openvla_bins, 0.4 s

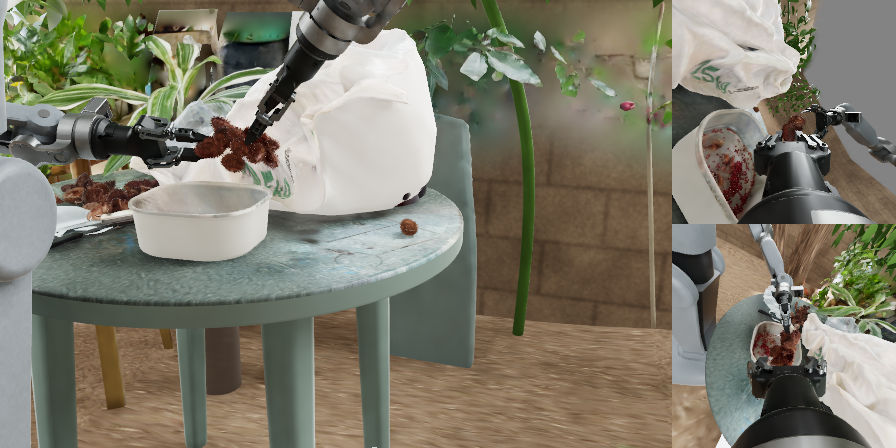R -121 -148 1037, -54 56 63, 22 -63 74, 86. L -204 -124 1095, 98 9 -16, -6 -70 -71, 29. Camera 359, 0 -96 -29

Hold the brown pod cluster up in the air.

135 138 130 133 123 149 216 122 128 133 181 147 114 0
